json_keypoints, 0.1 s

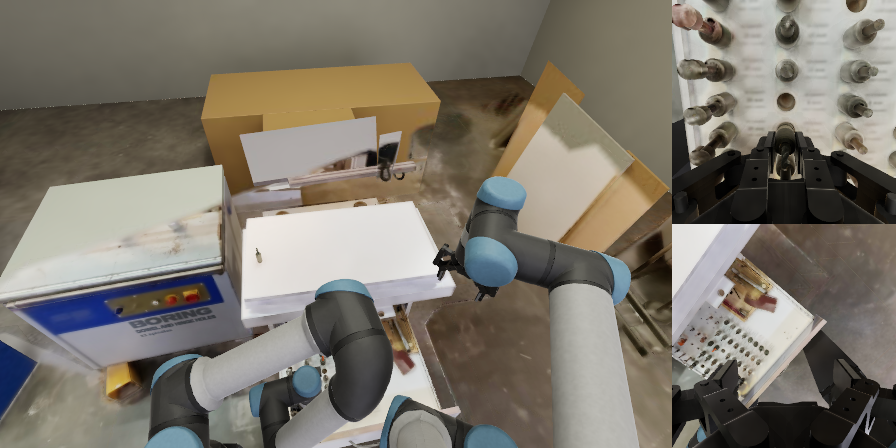R 327 -301 313, -3 0 -100, -64 -77 2, 85. L 206 71 -235, 0 1 -100, 18 -98 -1, 18. Camera -102 -1 987, 69 -1 -73, -1 -100 0
{"right": {"points": [330.6, -300.7, 433.0, 360.8, -260.4, 312.1, 293.5, -340.8, 314.0]}, "left": {"points": [206.2, 69.9, -115.4, 209.8, 52.2, -235.5, 203.1, 89.1, -235.3]}}

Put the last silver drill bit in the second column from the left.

{"right": {"points": [330.6, -300.7, 432.9, 360.8, -260.4, 312.0, 293.4, -340.9, 313.9]}, "left": {"points": [207.4, 69.4, -120.3, 209.3, 60.5, -240.4, 205.8, 80.3, -240.2]}}
